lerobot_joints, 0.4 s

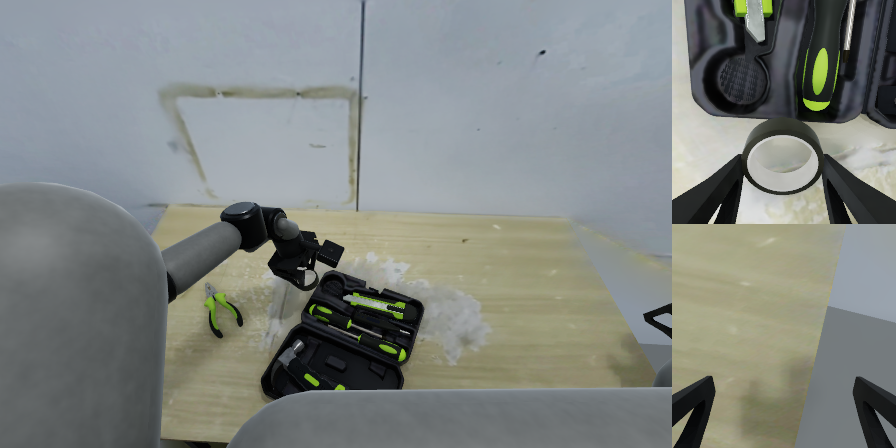R joints 39 50 53 -113 19 45 -53, 360 -536 147, 57 9 -82, 17 -99 1, 89. L joints -23 40 -39 -96 -34 7 -75, 490 138 96, -7 -21 -98, -93 37 -1, 50. Torso joints 720. Base. Camera 65 59 699, 69 1 -72, 0 -100 -2
{"right_j1.pos": 39.0, "right_j2.pos": 50.1, "right_j3.pos": 53.4, "right_j4.pos": -113.4, "right_j5.pos": 19.4, "right_j6.pos": 45.2, "right_j7.pos": -53.0, "right_grip.pos": 99, "left_j1.pos": -22.7, "left_j2.pos": 39.8, "left_j3.pos": -39.4, "left_j4.pos": -95.7, "left_j5.pos": -33.6, "left_j6.pos": 6.9, "left_j7.pos": -74.8, "left_grip.pos": 55, "t1.pos": 720.0, "forward.pos": 0.0, "left.pos": 0.0, "turn_left.pos": 0.0}

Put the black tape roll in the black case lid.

{"right_j1.pos": 39.0, "right_j2.pos": 50.1, "right_j3.pos": 53.4, "right_j4.pos": -113.4, "right_j5.pos": 19.4, "right_j6.pos": 45.2, "right_j7.pos": -53.0, "right_grip.pos": 99, "left_j1.pos": -24.0, "left_j2.pos": 32.5, "left_j3.pos": -39.8, "left_j4.pos": -89.5, "left_j5.pos": -35.7, "left_j6.pos": 5.6, "left_j7.pos": -76.2, "left_grip.pos": 8, "t1.pos": 720.0, "forward.pos": -0.1, "left.pos": 0.2, "turn_left.pos": 0.0}
